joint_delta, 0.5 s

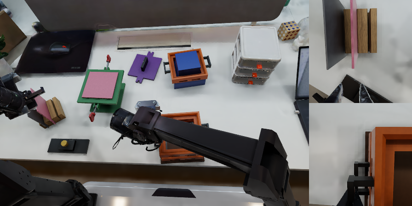R joints 67 119 105 -66 18 61, 217 80 102, 32 3 -95, 10 -100 0, 6. L joints 35 84 81 -64 1 2, 274 500 178, 28 19 -94, 55 -83 0, 15. Camera -11 -9 742, 48 12 -87, 6 -99 -11

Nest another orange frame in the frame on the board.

R501501488512513501494 L500500500500500500501
